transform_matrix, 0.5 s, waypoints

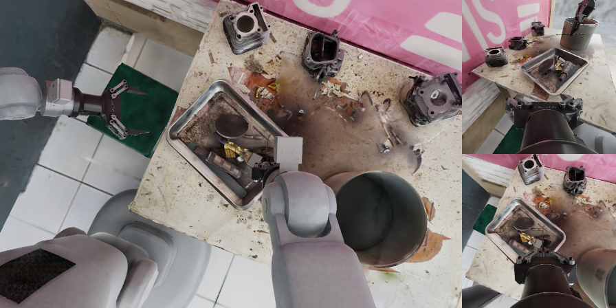R 425 -292 165, 23 11 -97, 35 -94 -2, 5. L 434 45 104, 31 -67 -67, -91 -42 0, 101. Camera 351 -227 876, 9 4 -100, 39 -92 0
right matrix: 0.910 0.347 0.227 0.425 0.330 -0.938 0.110 -0.292 0.251 -0.025 -0.968 0.165; gripper: 0.005
left matrix: 0.284 -0.906 0.313 0.434 -0.605 -0.422 -0.675 0.045 0.744 0.002 -0.669 0.104; gripper: 0.101

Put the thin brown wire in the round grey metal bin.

right matrix: 0.782 0.589 0.201 0.421 0.573 -0.808 0.139 -0.490 0.245 0.007 -0.970 0.244; gripper: 0.000
left matrix: 0.284 -0.906 0.314 0.434 -0.604 -0.423 -0.675 0.045 0.745 0.002 -0.668 0.104
